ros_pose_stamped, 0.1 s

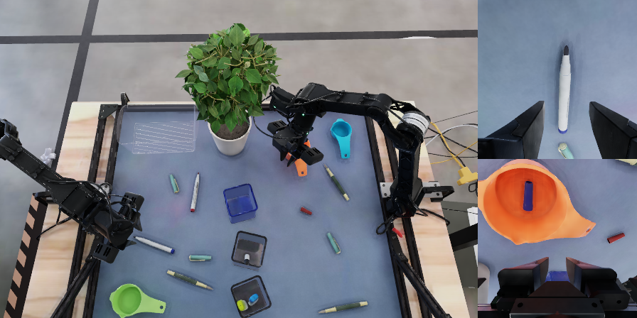R 138 -127 70, -42 23 -88, -77 -60 21, 25. L -87 309 62, -12 -32 -94, 94 -35 0, 33. Camera -295 29 1035, 41 -1 -91, -1 -100 1
right_pose: {position: {x: 0.1379, y: -0.1271, z: 0.0703}, orientation: {x: -0.861, y: 0.444, z: 0.248, w: 0.006}}
right_gripper: {position: 0.0251}
left_pose: {position: {x: -0.0869, y: 0.3091, z: 0.0620}, orientation: {x: 0.808, y: 0.563, z: -0.141, w: 0.100}}
left_gripper: {position: 0.0331}

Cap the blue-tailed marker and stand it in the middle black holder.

right_pose: {position: {x: 0.1828, y: -0.1555, z: 0.0771}, orientation: {x: -0.846, y: 0.488, z: 0.213, w: -0.025}}
right_gripper: {position: 0.0252}
left_pose: {position: {x: -0.0871, y: 0.3090, z: 0.0621}, orientation: {x: 0.808, y: 0.563, z: -0.141, w: 0.100}}
left_gripper: {position: 0.0346}
